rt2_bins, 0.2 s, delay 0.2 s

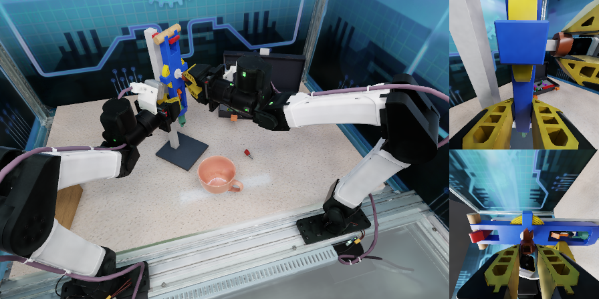R 341 13 330, 74 68 1, 3 -2 -100, 22. L 363 61 259, 70 -72 1, -72 -70 0, 22. Camera -225 73 694, 64 -17 -75, -26 -96 0

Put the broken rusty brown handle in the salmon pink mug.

0 125 125 130 128 128 128 210 129 129 128 129 129 128 255
